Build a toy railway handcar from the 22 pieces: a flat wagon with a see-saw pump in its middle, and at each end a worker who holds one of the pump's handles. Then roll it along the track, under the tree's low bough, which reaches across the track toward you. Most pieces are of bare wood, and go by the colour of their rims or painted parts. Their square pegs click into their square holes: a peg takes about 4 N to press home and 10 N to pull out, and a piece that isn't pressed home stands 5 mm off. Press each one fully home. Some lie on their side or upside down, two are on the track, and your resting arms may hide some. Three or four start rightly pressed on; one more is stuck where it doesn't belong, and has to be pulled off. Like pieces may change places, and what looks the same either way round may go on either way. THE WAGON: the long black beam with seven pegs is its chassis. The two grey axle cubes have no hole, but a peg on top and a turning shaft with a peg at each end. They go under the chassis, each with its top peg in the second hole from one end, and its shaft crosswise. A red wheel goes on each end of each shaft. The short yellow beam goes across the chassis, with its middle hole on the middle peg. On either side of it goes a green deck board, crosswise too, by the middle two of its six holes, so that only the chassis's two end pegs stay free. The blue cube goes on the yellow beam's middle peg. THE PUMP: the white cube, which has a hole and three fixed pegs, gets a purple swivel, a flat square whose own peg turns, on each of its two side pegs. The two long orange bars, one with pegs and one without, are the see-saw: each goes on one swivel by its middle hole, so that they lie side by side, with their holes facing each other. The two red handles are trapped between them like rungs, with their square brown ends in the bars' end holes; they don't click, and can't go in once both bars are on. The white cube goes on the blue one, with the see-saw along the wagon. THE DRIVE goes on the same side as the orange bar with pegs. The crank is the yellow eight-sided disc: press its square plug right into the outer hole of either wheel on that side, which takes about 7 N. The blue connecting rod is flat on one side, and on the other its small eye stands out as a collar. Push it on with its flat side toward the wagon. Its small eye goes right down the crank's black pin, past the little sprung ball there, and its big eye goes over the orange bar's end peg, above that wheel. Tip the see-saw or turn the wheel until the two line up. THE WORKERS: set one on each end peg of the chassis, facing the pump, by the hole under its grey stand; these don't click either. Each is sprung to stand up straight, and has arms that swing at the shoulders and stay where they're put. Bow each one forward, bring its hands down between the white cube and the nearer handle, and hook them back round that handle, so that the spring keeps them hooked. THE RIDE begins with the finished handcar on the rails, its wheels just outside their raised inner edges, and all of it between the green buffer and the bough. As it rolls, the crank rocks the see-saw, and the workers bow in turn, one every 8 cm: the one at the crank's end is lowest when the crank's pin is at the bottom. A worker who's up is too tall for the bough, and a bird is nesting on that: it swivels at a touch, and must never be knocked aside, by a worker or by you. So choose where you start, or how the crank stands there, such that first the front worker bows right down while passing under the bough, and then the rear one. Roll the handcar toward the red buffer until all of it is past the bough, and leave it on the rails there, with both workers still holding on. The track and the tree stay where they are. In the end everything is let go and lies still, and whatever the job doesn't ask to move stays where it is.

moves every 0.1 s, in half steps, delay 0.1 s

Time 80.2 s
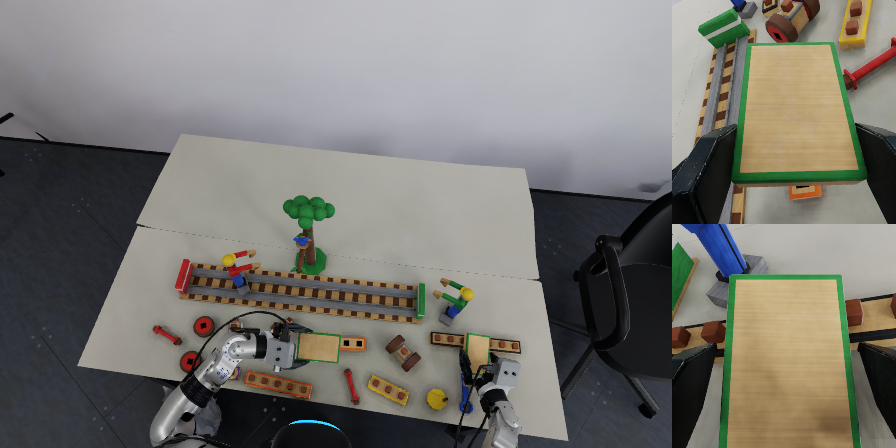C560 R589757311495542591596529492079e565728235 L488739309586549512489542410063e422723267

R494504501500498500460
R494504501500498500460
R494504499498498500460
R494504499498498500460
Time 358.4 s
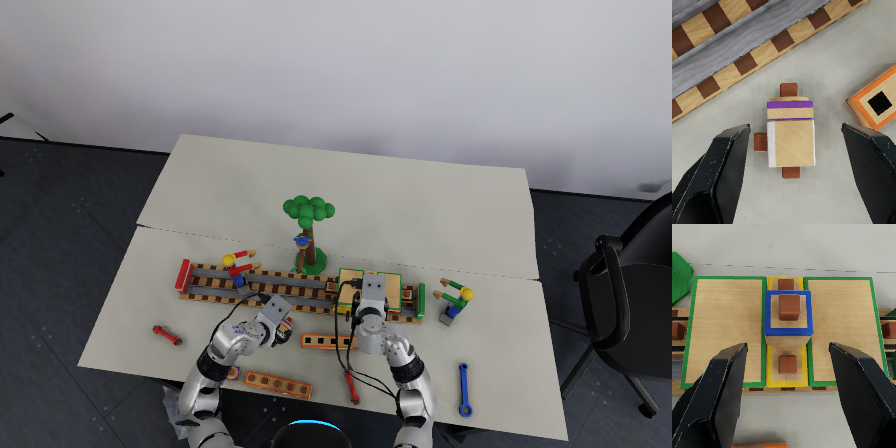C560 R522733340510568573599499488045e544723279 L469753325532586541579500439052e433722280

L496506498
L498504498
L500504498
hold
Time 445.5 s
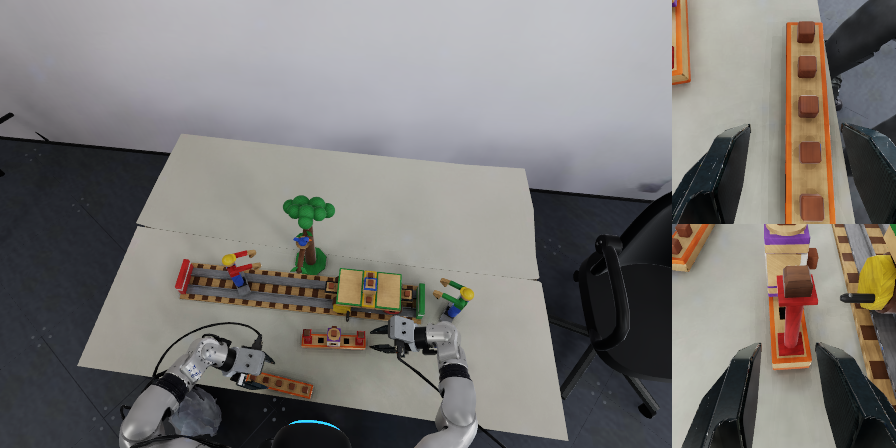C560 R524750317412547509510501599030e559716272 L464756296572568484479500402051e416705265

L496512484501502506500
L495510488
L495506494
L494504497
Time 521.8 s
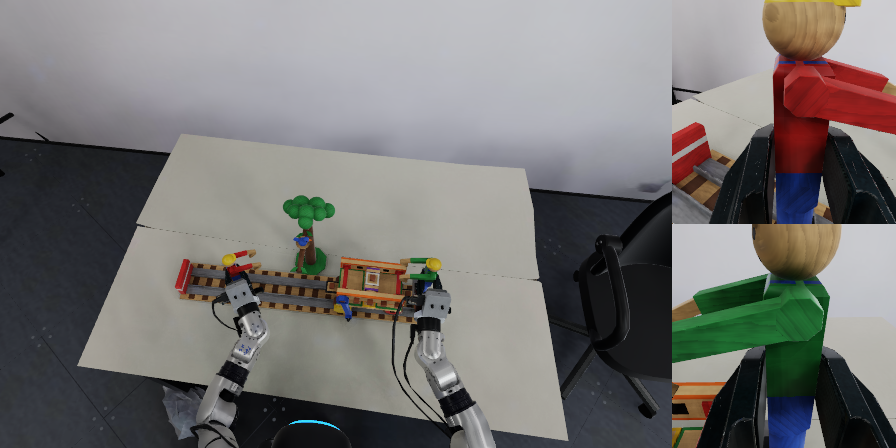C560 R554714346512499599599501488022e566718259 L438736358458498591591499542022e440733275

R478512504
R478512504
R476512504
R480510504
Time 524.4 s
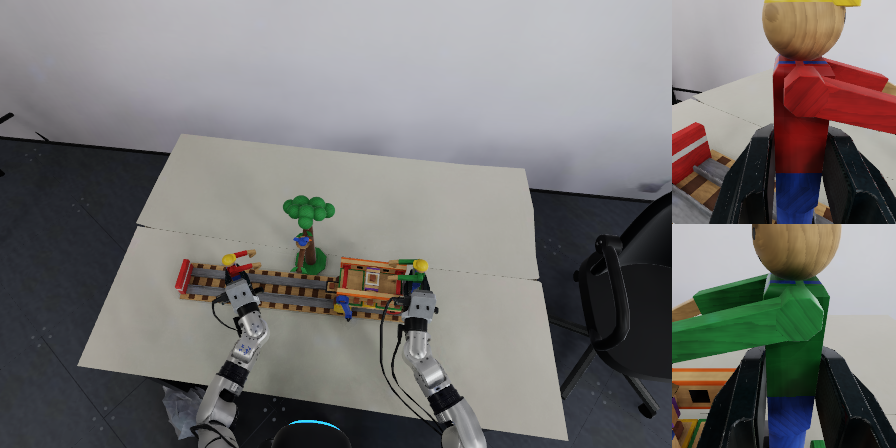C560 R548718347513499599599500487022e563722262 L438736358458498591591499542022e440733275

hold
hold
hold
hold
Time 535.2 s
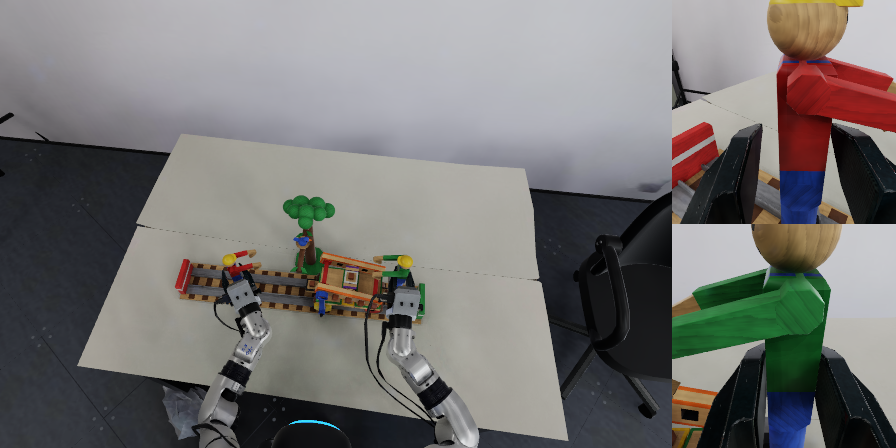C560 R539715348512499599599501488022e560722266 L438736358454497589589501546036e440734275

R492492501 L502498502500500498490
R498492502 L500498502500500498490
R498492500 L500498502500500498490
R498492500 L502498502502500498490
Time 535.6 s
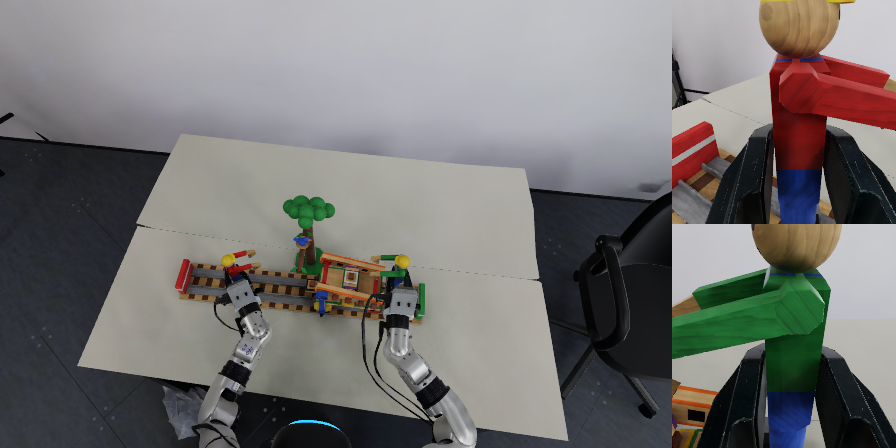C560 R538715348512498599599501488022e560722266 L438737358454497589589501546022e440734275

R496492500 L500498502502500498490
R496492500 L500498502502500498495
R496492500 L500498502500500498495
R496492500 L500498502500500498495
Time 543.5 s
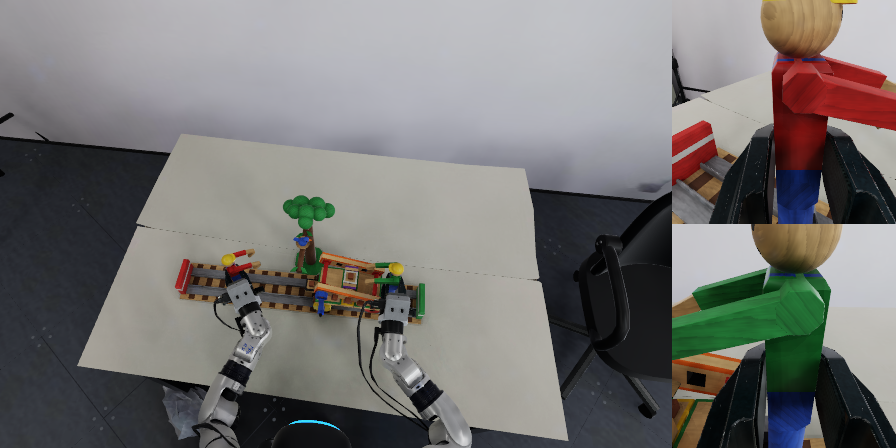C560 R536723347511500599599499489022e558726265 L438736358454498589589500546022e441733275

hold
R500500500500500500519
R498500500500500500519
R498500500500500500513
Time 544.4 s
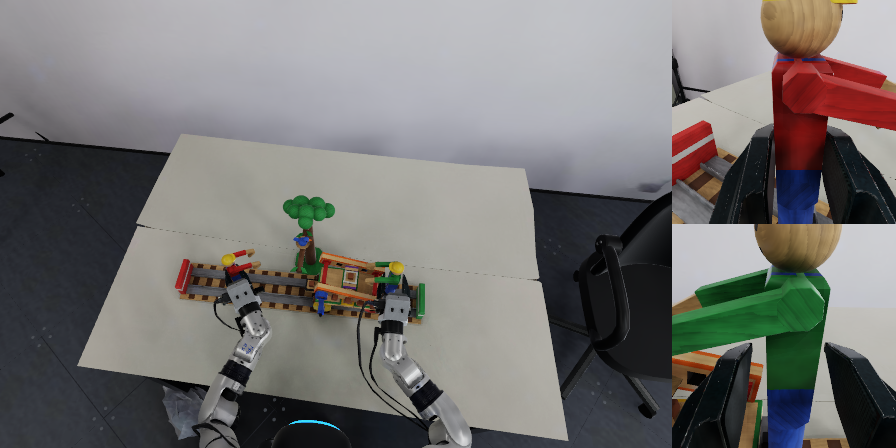C560 R535723347512500599599500488040e559726264 L438736358454498589589500546022e441733275

R496500460
R498498458
R496496458
R494498456
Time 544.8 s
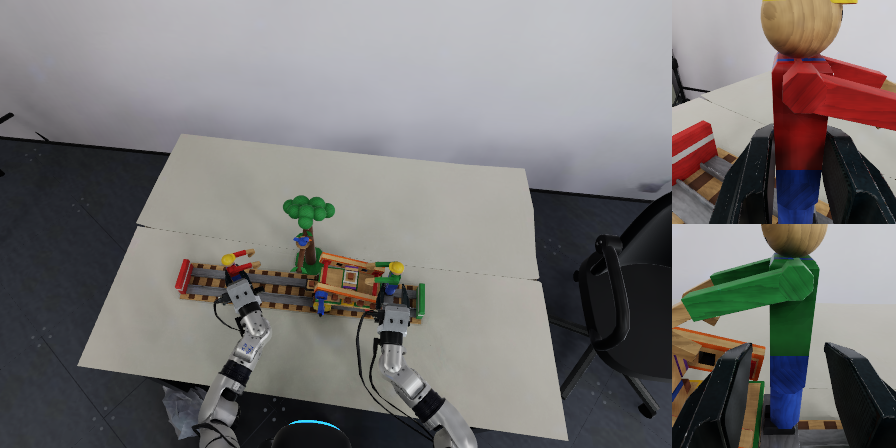C560 R535724340511500599599500489040e561726261 L438736358454498589589500546022e441733275

R497492470503496486500
R499486486505494469500
R501486494504492459495
R499490494504490457495
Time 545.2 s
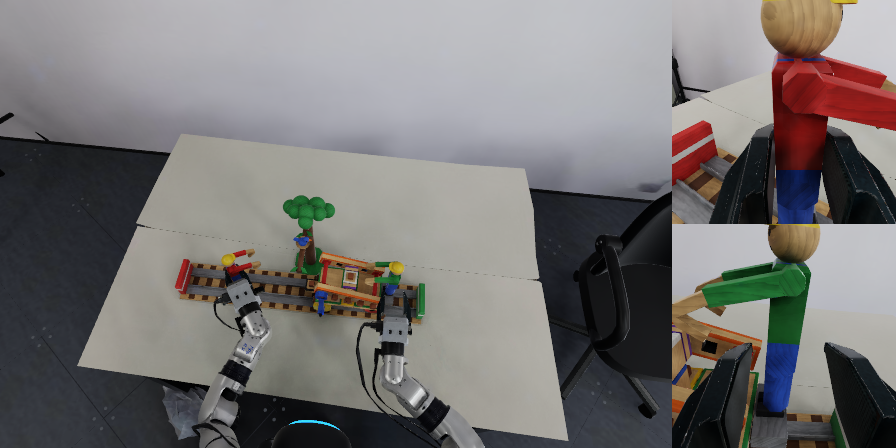C560 R535721336509496600599487491039e564723258 L438736358454498589589500546022e441733275

R503496492504490455495
R503500490504490455500
R503504490504492455500
R503506488504492457500
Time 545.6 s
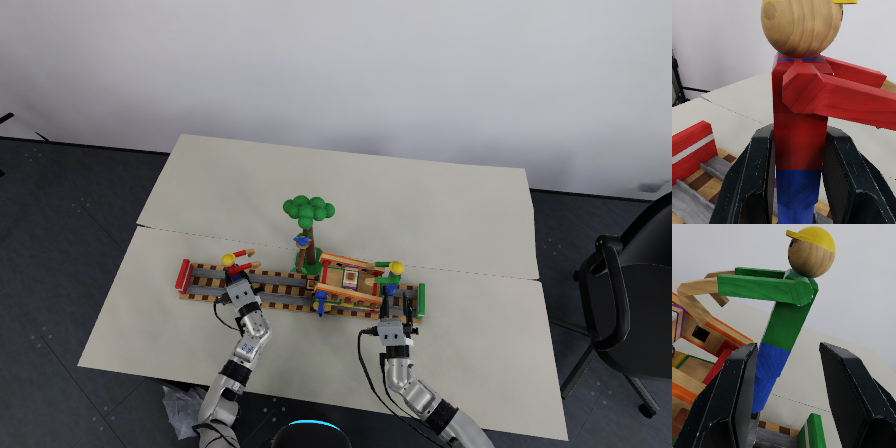C560 R535721334501493600592462496034e567719257 L438736358454498589589500546022e441733275

R505512487504492455500
R507516487504490455500
R509524485502490456500
R509526487502492456500
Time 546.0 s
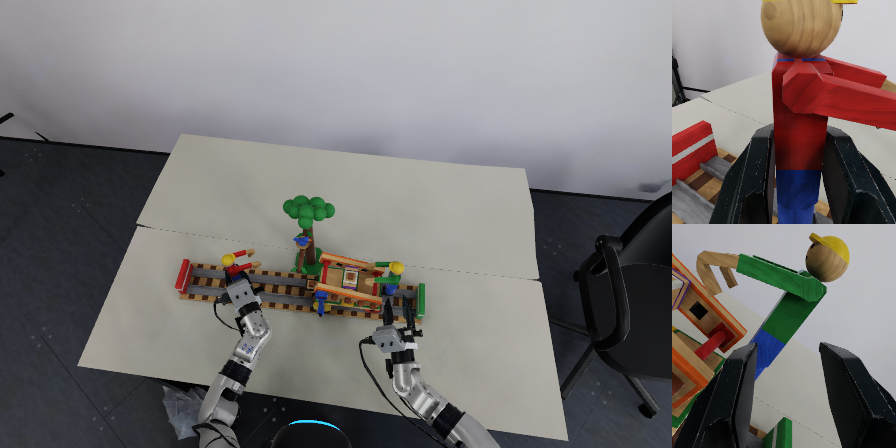C560 R535722332494491599581442499034e569716255 L438736358454498589589500546022e441733275

R509528487502492458500
R509532487502492456500
R513538487504492455500
R511540487504492455500
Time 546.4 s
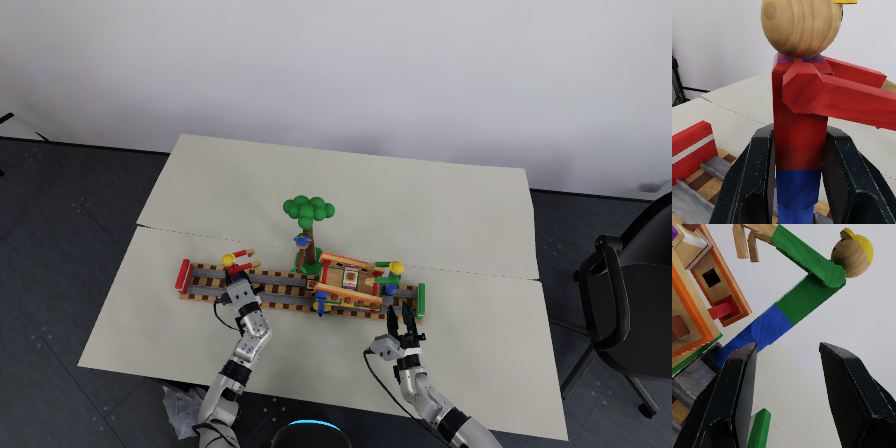C560 R536727330486491599562421501034e570713253 L438736358454498589589500546022e441733275

R511544487504492455500
R511544487502492454500
R511548489502492454500
R513552491502494454500
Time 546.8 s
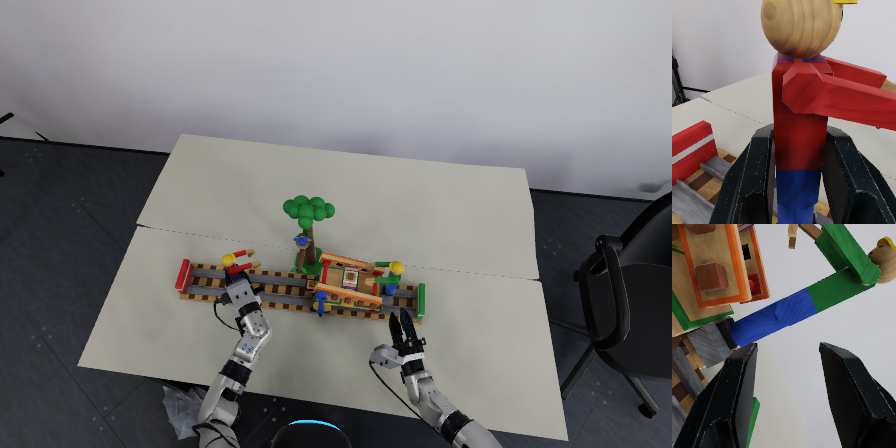C560 R537733327477492597540408502034e570713252 L438736358454498589589500546022e441733275

R514554495502494456500
R508550497502494462500
R508542501501496470500
R507534505500498476500
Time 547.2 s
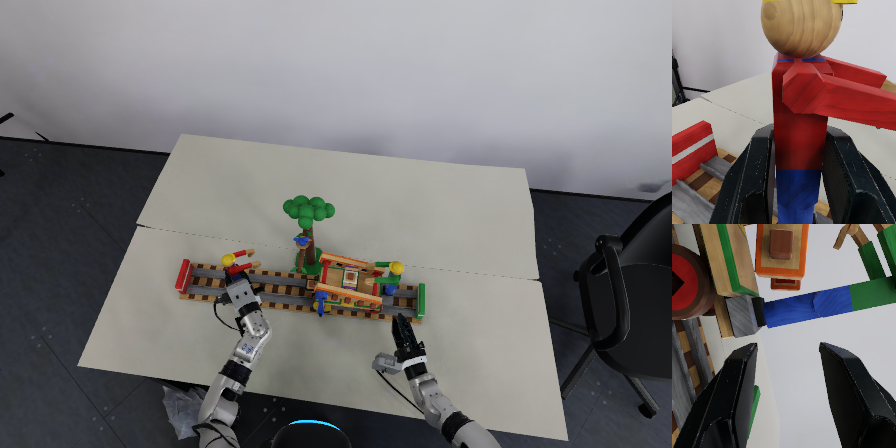C560 R537741327472495596518402501034e570714253 L438736358454498589589500546022e441733275

R505526510500500480500
R503522512498500482500
R505520512498500484500
R507520511498500484500
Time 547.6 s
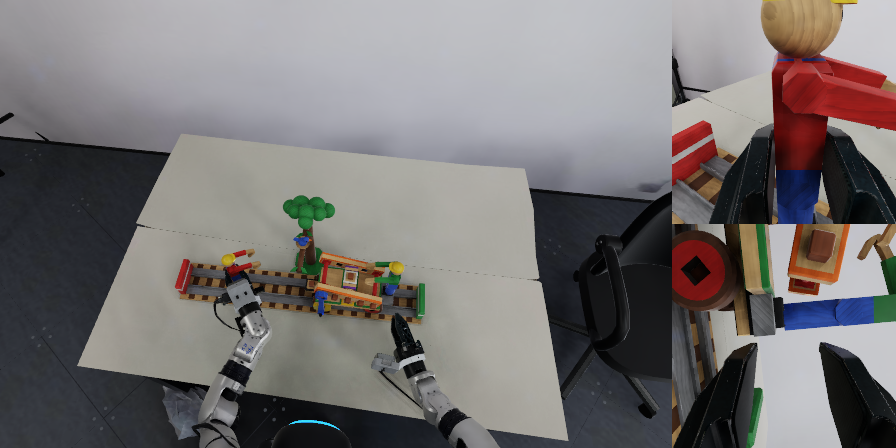C560 R537743328470497595509400500034e569716254 L438736358454498589589500546022e441733275

R505522512499500486500
R505518508499500488500
R506512503499502492500
R508508501
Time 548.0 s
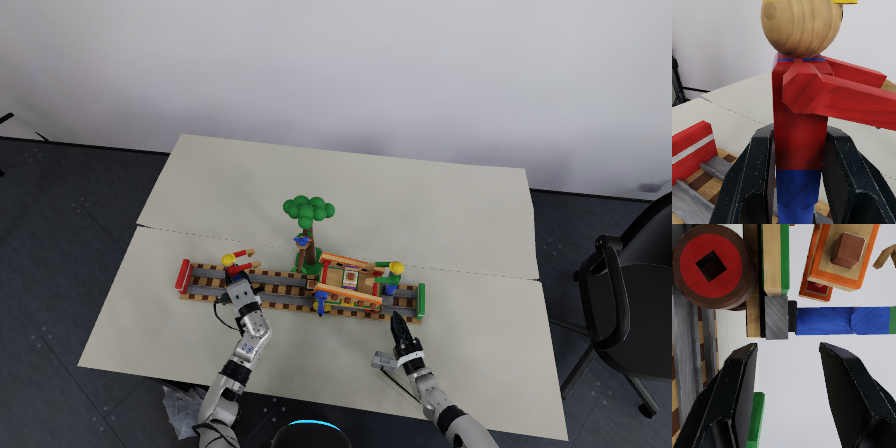C560 R536745330469499595503400500034e568717256 L438736358454498589589500546022e441733275

R508506501
R506506501
R506506501
R506504501
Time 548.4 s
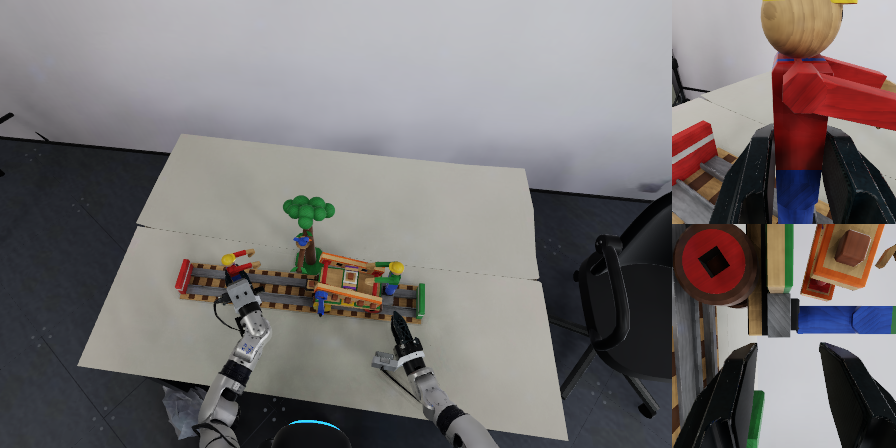C560 R537746330469499595502400499034e568717256 L438736358454498589589500546022e441733275

R506504499
R506504499
R506504501
R506504501
R506504501
R508504501
R508504501
R504506518498500498500
R499508530
R499510530
R505512526496500498500
R506510524
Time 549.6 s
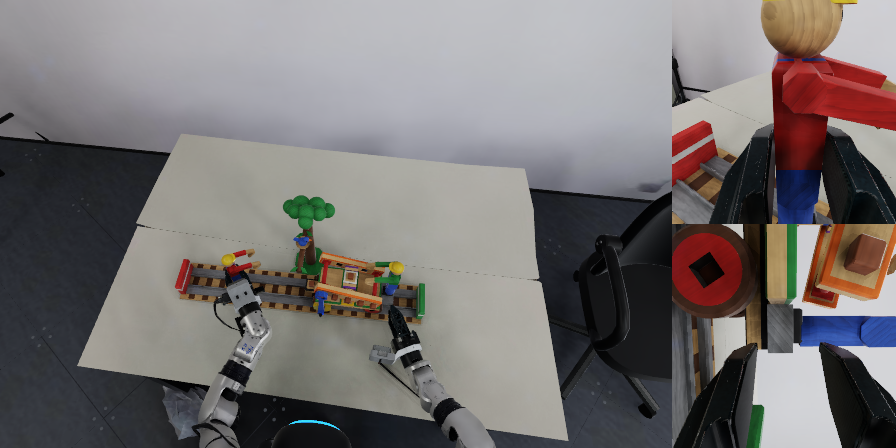C560 R535746335468499595502400499034e566719259 L438736358454498589589500546022e441733275

R504508522
R504508518
R504508518498500498500
R504506518
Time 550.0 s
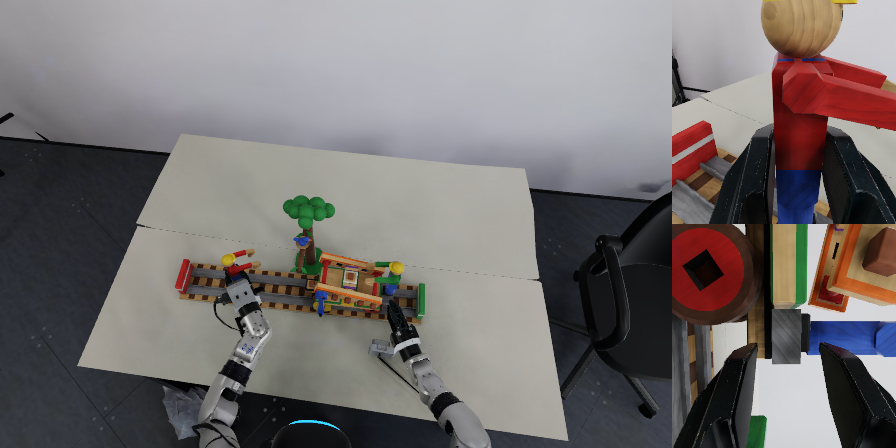C560 R534747338467499594502400500034e564720261 L438736358454498589589500546022e441733275

R504506518
R503504514
R505504508
R506504503
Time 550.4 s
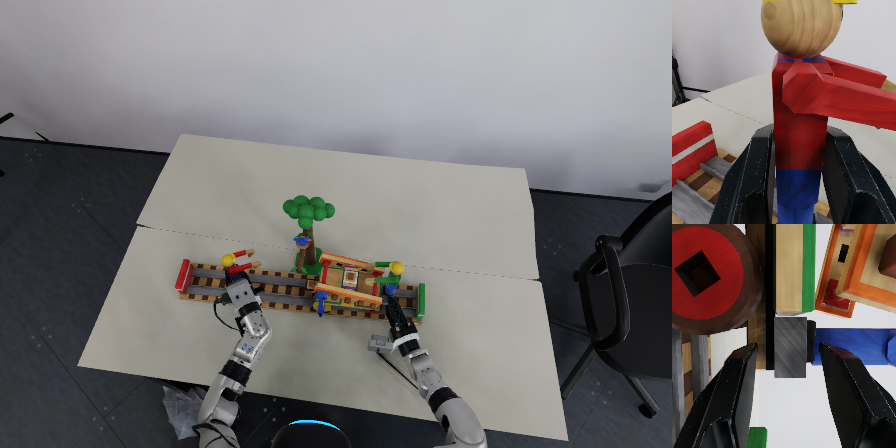C560 R534747340466500594501400500034e563720263 L438736358454498589589500546022e441733275

R506502503
R506502503
R506502503
R506502503
R506502503
R506502503
R506502503
R506502501
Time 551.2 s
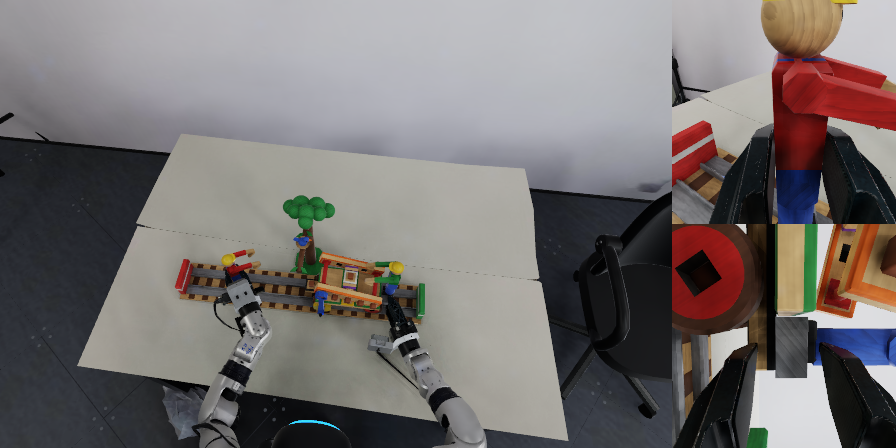C560 R534747340466500594501400500034e563720263 L438736358454498589589500546022e441733275

R504502502
R504502500
hold
R504502500
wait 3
R502500500500500500495
R502500500500500500495
R502500500500500500495
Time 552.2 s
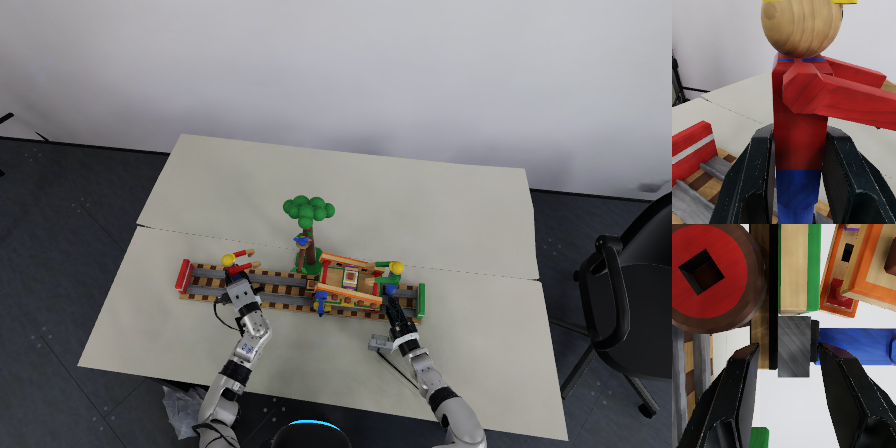C560 R534748340466501594501400501030e563720263 L438736358454498589589500546022e441733275

R502498500500500500495
R502498500500500500495
R502498500500500500495
R502498500500500500495
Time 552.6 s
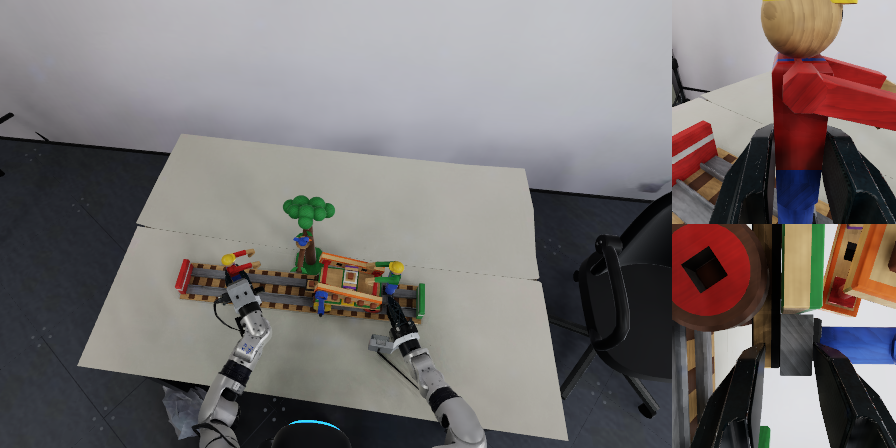C560 R534748340466501594500400501024e563720263 L438736358454498589589500546022e441733275

R502496500500500500495
R500498500500500500495
R498498500500500502495
R498500500500500502495
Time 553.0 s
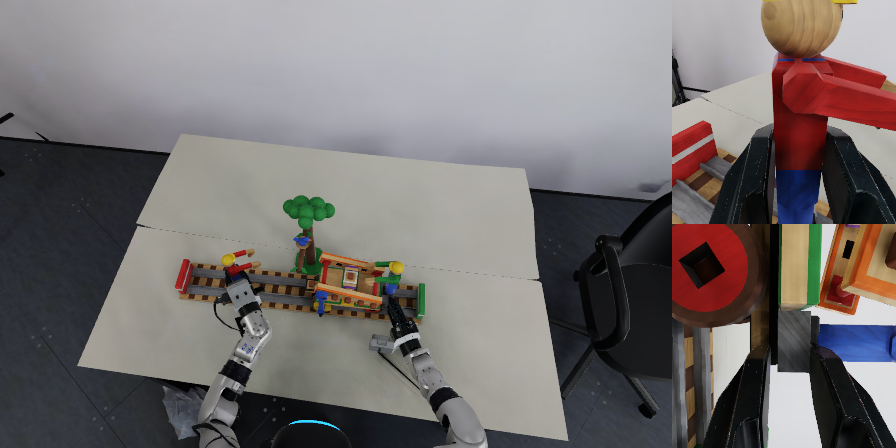C560 R535747340466501594500400501018e563720263 L438736358454498589589500546022e441733275

R498500500500500502495
R500502500500502500495
R498502500498500500495
R498502500498500500495
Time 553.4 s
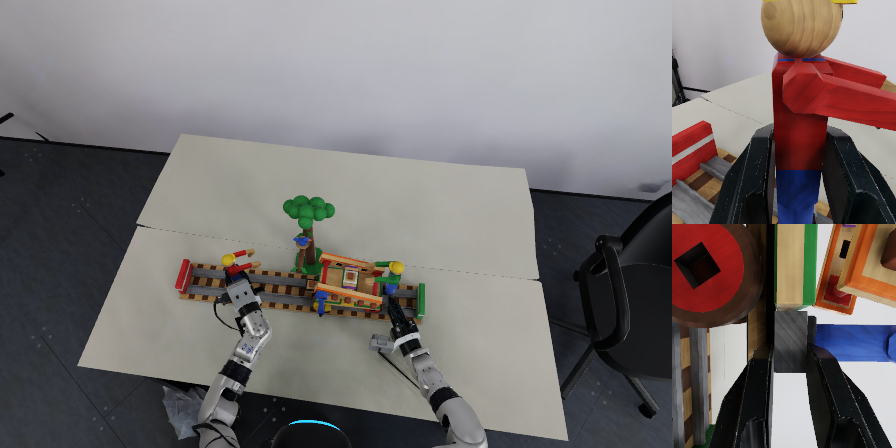C560 R535747340466500594500400500016e563720263 L438736358454498589589500546022e441733275

R498504500498500502495
R498502500498500500509
R510502499498506500500 L500476500
R520504498498510500500 L500452498
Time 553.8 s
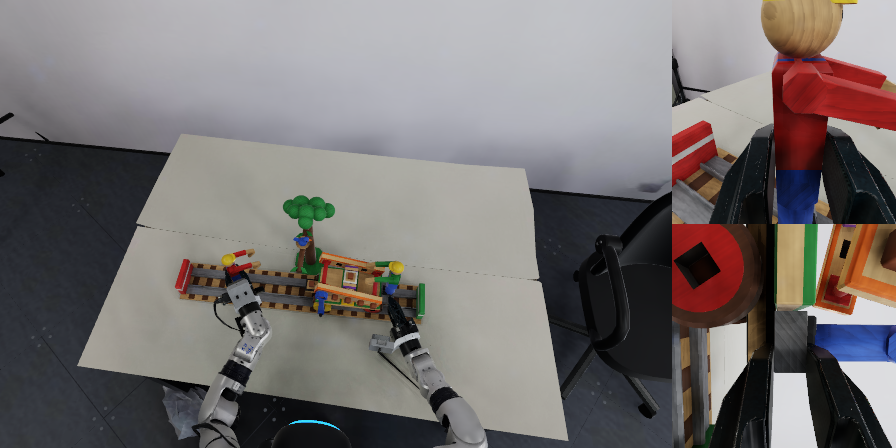C560 R535747340467500594500400500016e563720263 L438736358454498589589501546022e439733275

R526502497498514502500 L514442477500506500500
R530504499500514502500 L526448453500510498500
R526504499500512502500 L533456445500514498500
R524504500498512500500 L540466440500516498500
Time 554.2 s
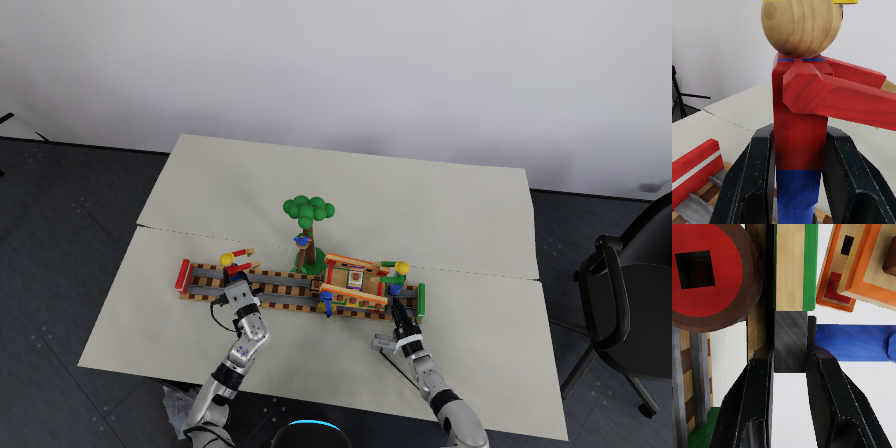C560 R538747340472500596501400500016e564720262 L440727353458497591591501542022e436732273

R526504499498514500500 L544474435500518498500
R528504497498514500500 L548484433500518498500
R528504497498514500500 L552484435500518500500
R530504497498514500500 L556486436500518500500
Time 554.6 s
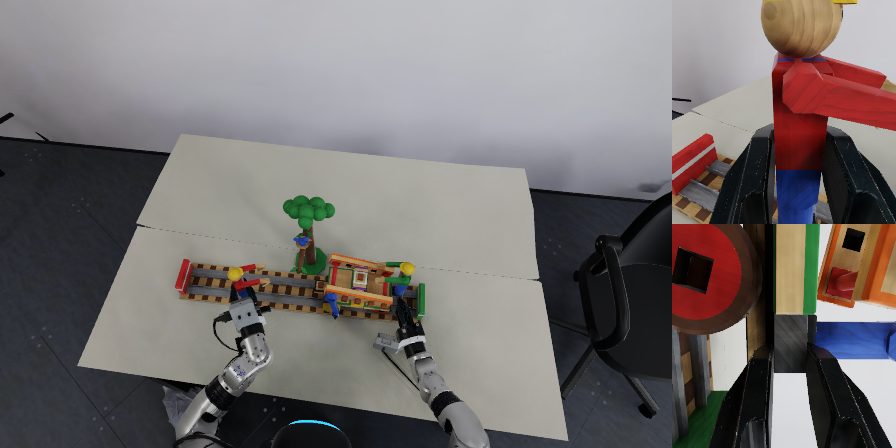C560 R542747340478500598501400500016e564720261 L448722341468496595595500532022e431733268

R526504497498512500500 L556492438498520502500
R526504497498512500500 L561496442498520500500
R528504497498512500500 L565498445498520502500e517524484
R528504499498514500500 L567500447496520500500e527528487
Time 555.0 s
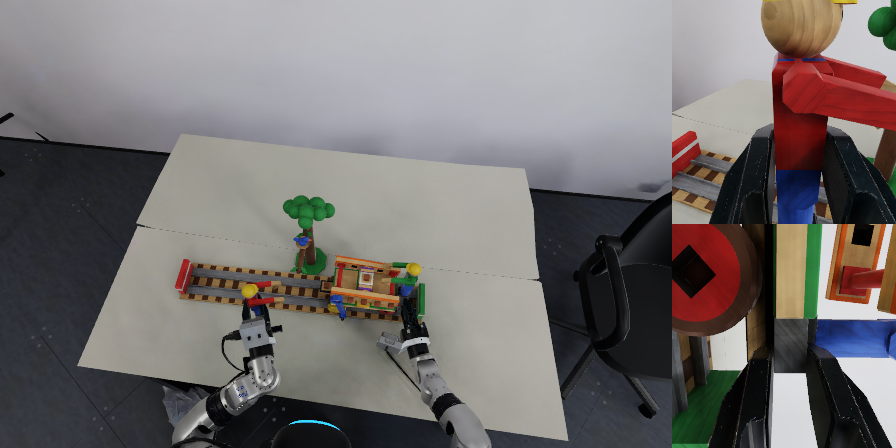C560 R545747340484500599501400500016e565720260 L459719331480496598598499520022e431734265

R520504498498510500500 L568500453498520502500
R512504499498506500500 L570498459498520504500
R508504499 L577500462498522504500
R506504499 L582502474496522504500
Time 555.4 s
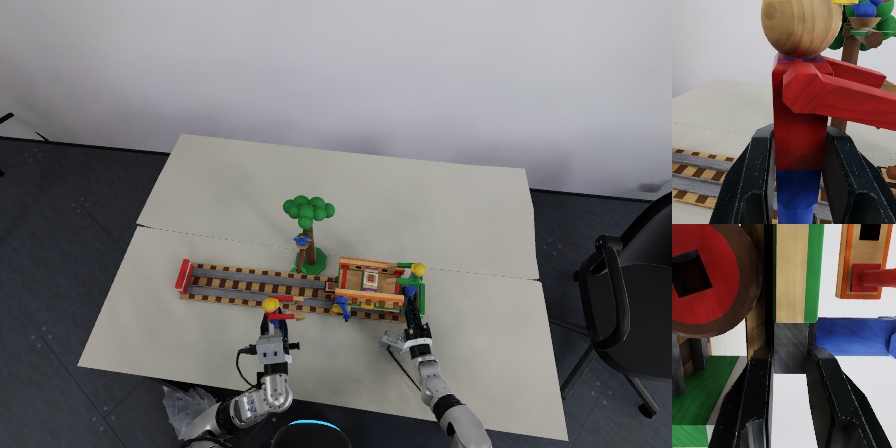C560 R547747340487500599500400500016e565720260 L470718325491495599600499509022e436737265

R506504499 L583506488496522504500e559524510
R506504499 L584508496496522504500e563524508
R506504499 L572510521496518504500
R506504499 L564508542497516506500
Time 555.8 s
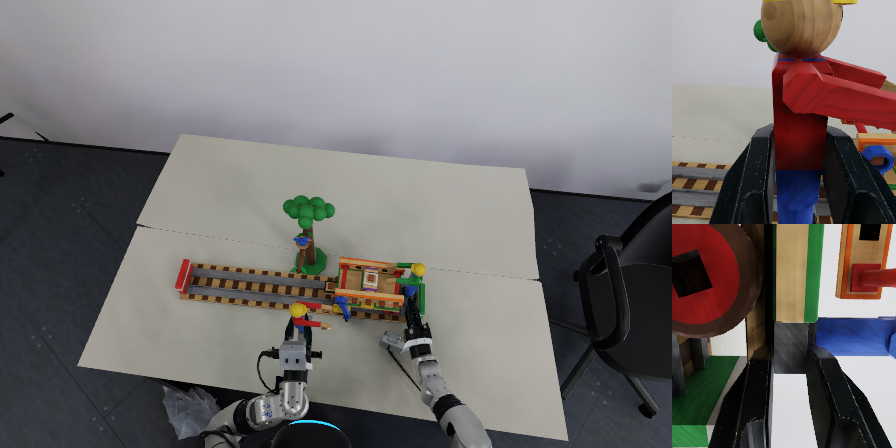C560 R547747340487500599501400500016e565720260 L484716323504494600600499496022e445740269

R506504499 L559512551496514504500
R504504500 L544514556494510503500
L530514561496504502500
L521512566
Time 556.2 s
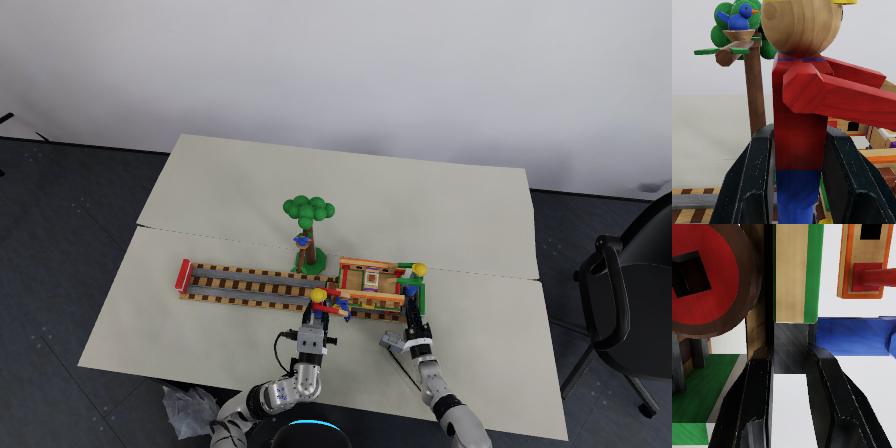C560 R547747340488500599501400500016e565720260 L493716331512494599599502488022e450738274

L517512567
L516510561
L515510553
L512508545
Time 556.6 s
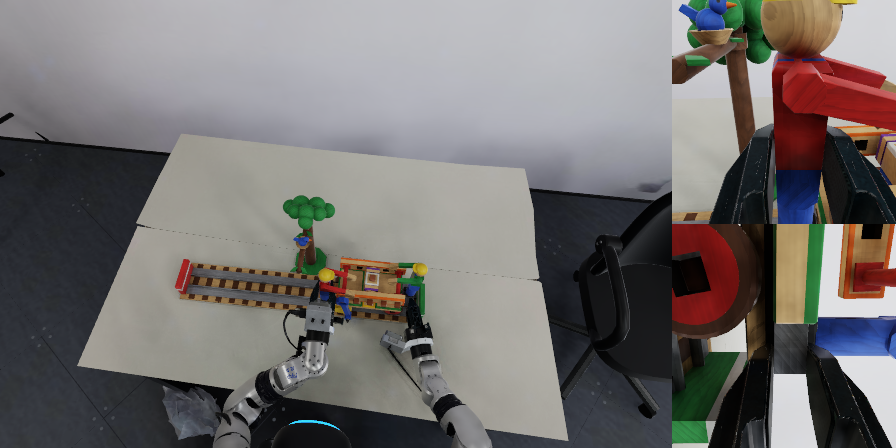C560 R548747340488500599501400500016e565720260 L497717343512495599599502488022e454734279

L507508527
L504506522
L506504520
L508500521
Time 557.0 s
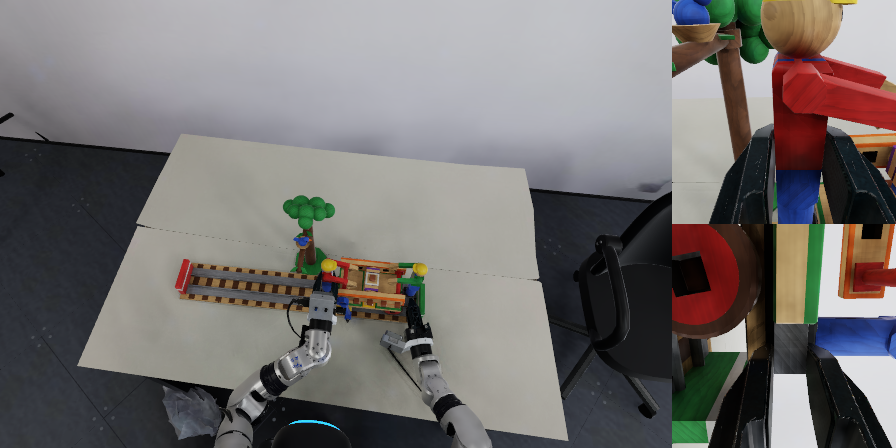C560 R548747340488500599501400500016e565720260 L498718348512496599599502488022e456733281

L508502517
L508502515
L508502515
L508500517
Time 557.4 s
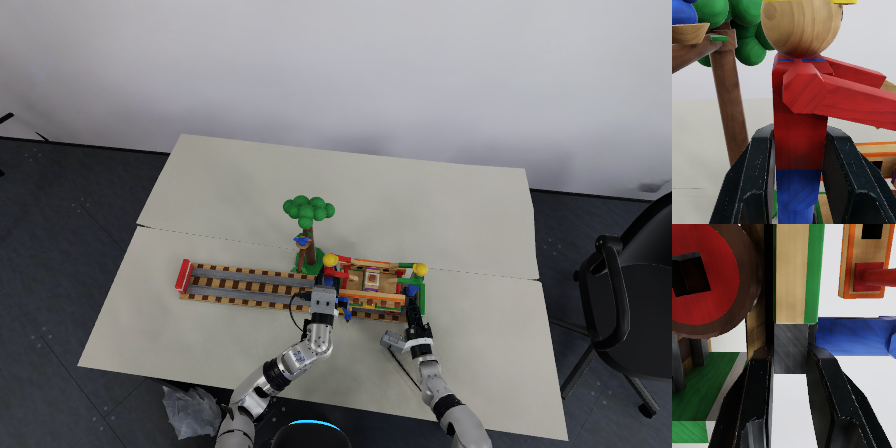C560 R548747340488500599501400500016e565720260 L499718351512496599599502488022e457731282

L505500512
L505500506
L504500502
L504500500
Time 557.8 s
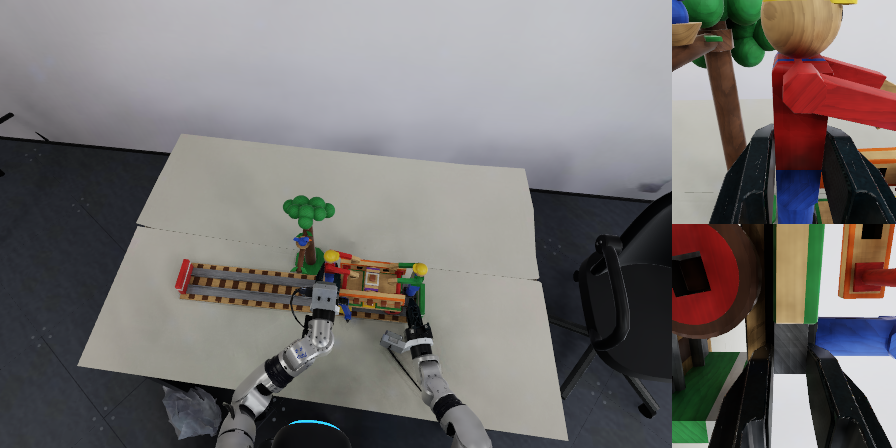C560 R548747340488500599501400500016e565720260 L499718353512496599599502488022e458731283

L504498500
L506498499
L506498499
L506498499
L504498498
L504498498
L506498497
L506498497
L506498497
L506498497
L506502501496504498500
L508504503494506499500
L506506503494504499500
L504508502
